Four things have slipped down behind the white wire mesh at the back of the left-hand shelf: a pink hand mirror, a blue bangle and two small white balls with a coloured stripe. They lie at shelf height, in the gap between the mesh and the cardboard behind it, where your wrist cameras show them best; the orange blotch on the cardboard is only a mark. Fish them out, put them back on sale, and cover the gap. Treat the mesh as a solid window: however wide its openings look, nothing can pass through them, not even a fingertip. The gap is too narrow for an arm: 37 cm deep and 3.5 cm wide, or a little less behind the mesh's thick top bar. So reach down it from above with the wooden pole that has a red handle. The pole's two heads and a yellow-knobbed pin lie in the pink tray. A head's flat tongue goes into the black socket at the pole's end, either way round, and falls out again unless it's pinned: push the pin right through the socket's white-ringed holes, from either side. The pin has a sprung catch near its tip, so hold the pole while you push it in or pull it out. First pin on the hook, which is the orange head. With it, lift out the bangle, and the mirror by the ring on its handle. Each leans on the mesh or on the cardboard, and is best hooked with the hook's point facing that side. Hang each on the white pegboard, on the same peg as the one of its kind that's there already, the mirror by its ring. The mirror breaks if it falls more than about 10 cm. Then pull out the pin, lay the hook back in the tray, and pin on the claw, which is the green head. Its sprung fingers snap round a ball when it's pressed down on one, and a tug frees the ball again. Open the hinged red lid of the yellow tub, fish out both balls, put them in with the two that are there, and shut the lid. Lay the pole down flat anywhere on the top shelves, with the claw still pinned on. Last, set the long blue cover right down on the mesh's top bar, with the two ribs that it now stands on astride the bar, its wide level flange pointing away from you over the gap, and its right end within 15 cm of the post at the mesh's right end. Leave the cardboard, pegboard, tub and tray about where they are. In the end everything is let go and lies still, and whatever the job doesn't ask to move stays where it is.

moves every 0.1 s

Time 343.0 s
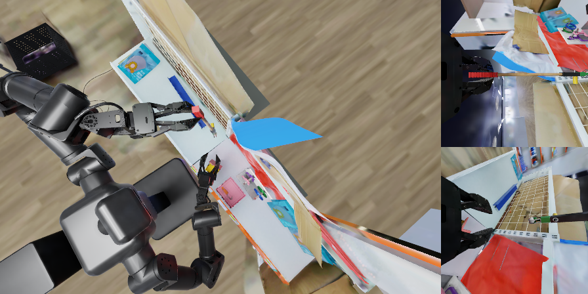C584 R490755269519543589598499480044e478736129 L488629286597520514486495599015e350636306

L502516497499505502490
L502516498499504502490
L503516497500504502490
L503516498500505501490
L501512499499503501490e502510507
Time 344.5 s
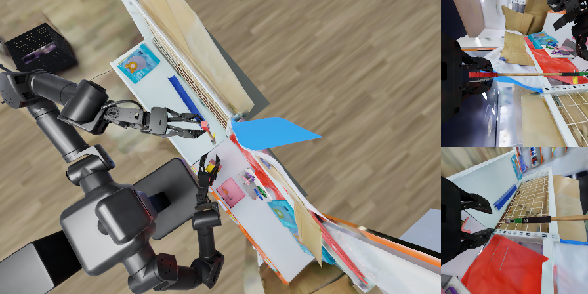C584 R490755269519542589598499480044e478736129 L491648280596525492509496599015e351647313

L502511497500503501490
L502510498499502501490
L502509498499502501490
L501508498500502500490
L501507499500502500490
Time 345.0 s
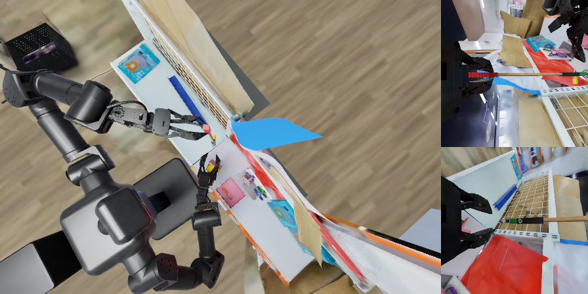C584 R490755269519542589598499480044e478736129 L492652279596526487514496599015e352648314

L501507498499502501490
L501506499
L501506500500502501490
L501506499
L502506500
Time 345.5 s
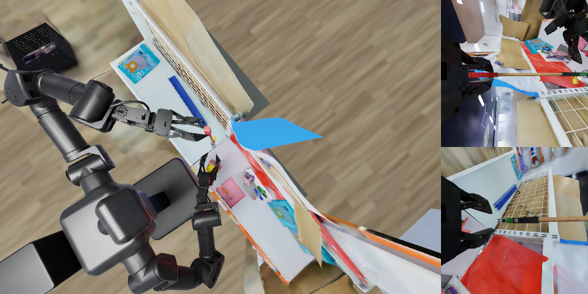C584 R490755269519542589598499480044e478736129 L492655278595527484518497598015e352649315

L501505499500501500490
L501506499500502500490
L501506499
L501507499499501501490
L501506499499502501490
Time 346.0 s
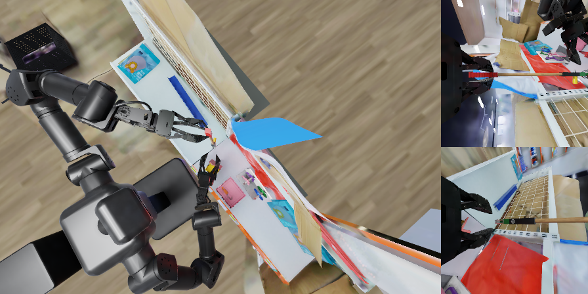C584 R490755269519542589598499480044e478736129 L493657277594527481521497598015e352650315

L501505500
L501504501
L500502500
hold
hold
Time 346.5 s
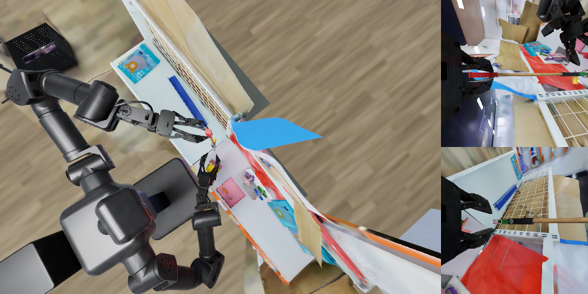C584 R490755269519542589598499480044e478736129 L493658277594528480521498598015e352650315

hold
hold
hold
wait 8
R501502504
R502503508
